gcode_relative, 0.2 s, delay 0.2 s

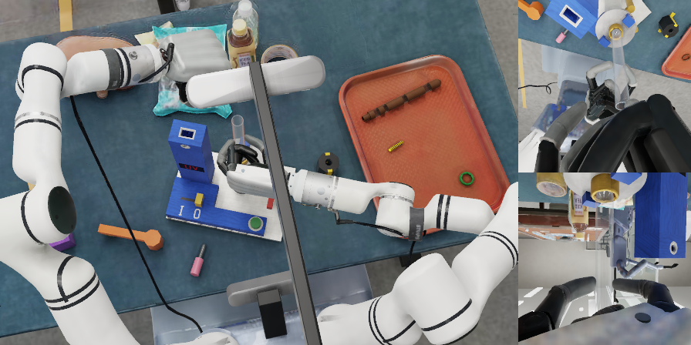R 387 -15 294, 94 9 -32, -9 100 -1, 17, tips 3 98 120, -12 115 149, -14 79 83, -30 81 74, -49 81 77. L 428 25 417, -40 -13 -91, 30 -95 1, 37, tips 5 90 125, 27 124 146, 27 71 84, 38 79 72, 51 86 60. Camera -53 46 1417, 31 -7 -95, -22 -98 0

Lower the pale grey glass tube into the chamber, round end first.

T1 G91 G1 X0.5 Y0.4 Z-5.2 A0.0 B0.0 C0.0 S0.0
T2 G91 G1 X0.0 Y0.0 Z0.0 A0.0 B0.0 C0.0 S43.9
